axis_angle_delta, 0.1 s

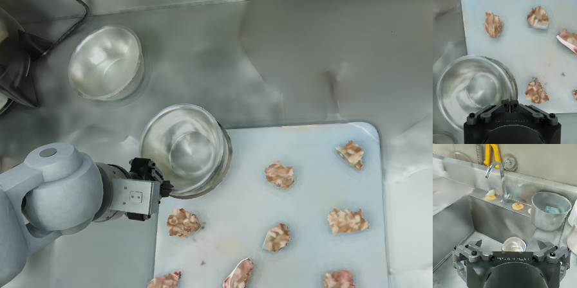R 309 -591 240, 72 38 -57, 48 -88 2, 102. L 339 361 113, 26 -3 -96, -96 8 -27, 3. Camera 153 11 873, 31 33 -89, 10 -95 -31

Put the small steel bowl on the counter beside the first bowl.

left position: 0.3 0.2 3.9; rotation: 0.61 -0.76 -0.21 0.7; gripper: 0.0
